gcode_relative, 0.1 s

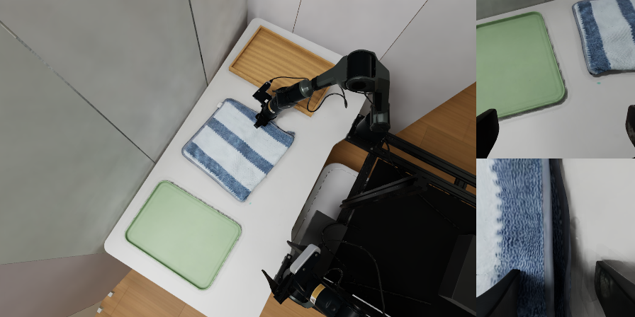R 374 -178 19, 28 3 -96, -19 -98 -8, 53. L 96 279 257, 77 -15 -62, -25 -97 -7, 100. Camera 221 282 1088, 14 -23 -96, -87 -50 0

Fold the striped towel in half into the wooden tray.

T1 G91 G1 X1.3 Y0.6 Z1.5 A0.0 B-0.2 C0.0 S50.2
